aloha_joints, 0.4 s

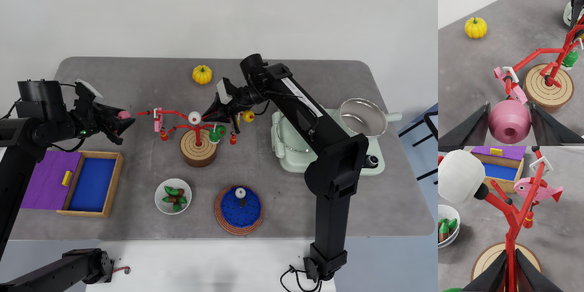R joints 22 123 116 -62 -57 -68, 390 14 203, -16 82 -55, 98 19 1, 8. L joints 3 73 71 -43 37 30, 347 220 264, 58 -55 -60, -67 -74 2, 33. Camera 0 6 770, 46 -4 -89, -1 -100 4
[0.047, 1.278, 1.234, -0.753, 0.645, 0.531, 0.36, 0.379, 2.142, 2.030, -1.090, -0.998, -1.191, 0.08]

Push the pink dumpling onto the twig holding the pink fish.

[0.034, 1.294, 1.237, -0.741, 0.645, 0.532, 0.33, 0.381, 2.155, 2.021, -1.104, -0.934, -1.191, 0.00]
